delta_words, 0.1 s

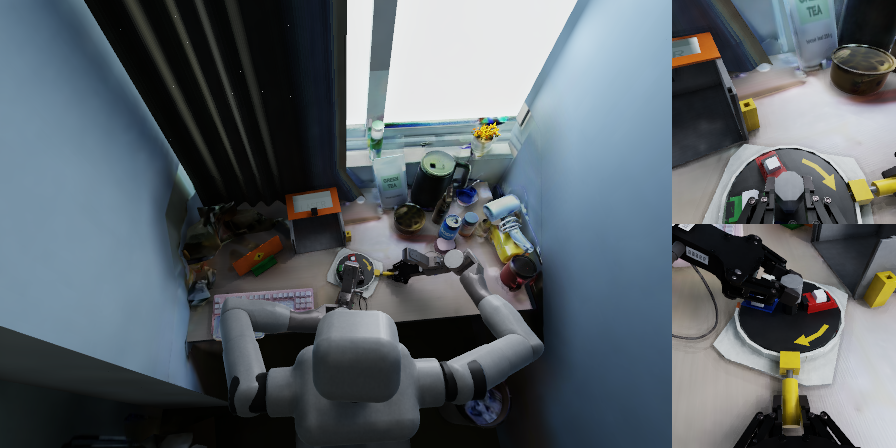R 172 1314 540, -81 58 8, 10 0 100, 16. L 42 1276 553, 24 39 89, 97 0 -26, 26. Camera 1335, -2 87 50, 100 2 0

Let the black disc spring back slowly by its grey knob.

R right 19 tipaway 0 close 16 L left 1 close 11
